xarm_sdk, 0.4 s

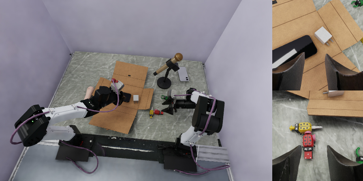R 246 -206 69, 9 91 -39, 99 -11 -1, 47. L 272 57 129, 71 -59 -39, -61 -79 8, 36. Camera -173 -46 924, 53 2 -85, 8 -100 2
right.set_servo_cartesian([246.0, -206.3, 68.6, -178.0, -66.9, 82.0])
right.set_gripper_position(458)
left.set_servo_cartesian([272.3, 57.1, 129.2, 168.4, -66.4, -27.4])
left.set_gripper_position(351)

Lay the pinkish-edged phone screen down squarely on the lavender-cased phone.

right.set_servo_cartesian([277.0, -260.7, 87.7, -175.8, -65.3, 72.1])
right.set_gripper_position(849)
left.set_servo_cartesian([272.4, 57.2, 129.2, 168.5, -66.4, -27.4])
left.set_gripper_position(344)
